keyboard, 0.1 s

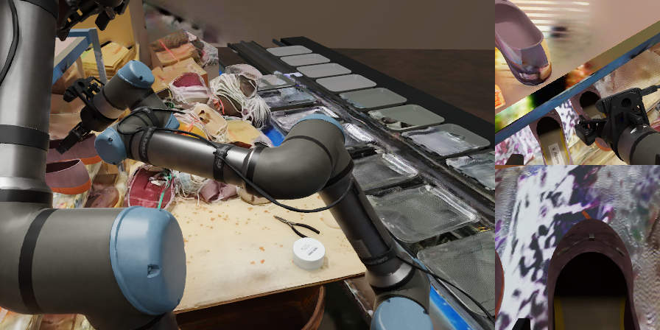R -488 498 891, -76 64 10, 13 0 99, 87. L -322 172 746, -62 70 36, 50 0 86, 88. Camera 910, 0 54 84, 100 0 0

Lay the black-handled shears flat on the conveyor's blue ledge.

R> d22 r18 s3
